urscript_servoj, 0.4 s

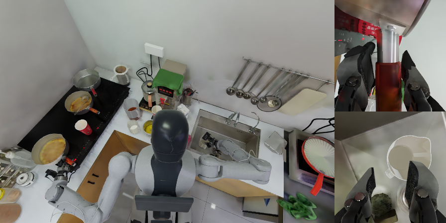R joints -47 7 9 -111 -40 -16 4, 305 -368 -4, 43 41 -80, 77 -63 9, 40. L joints 147 -72 -160 -85 -67 2 -58, 79 694 214, 97 20 -15, 10 24 97, 29. Camera -168 8 1314, 50 -1 -86, 3 -100 3
servoj([-0.8207, 0.1237, 0.1575, -1.9303, -0.6964, -0.2780, 0.0646]) # right
rq_move(171) # right
servoj([2.5573, -1.2611, -2.7885, -1.4760, -1.1723, 0.0420, -1.0199]) # left
rq_move(193) # left

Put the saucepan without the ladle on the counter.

rq_move(169) # right
servoj([2.6537, -1.4112, -2.7896, -1.5234, -1.2379, -0.0142, -0.9951]) # left
rq_move(255) # left
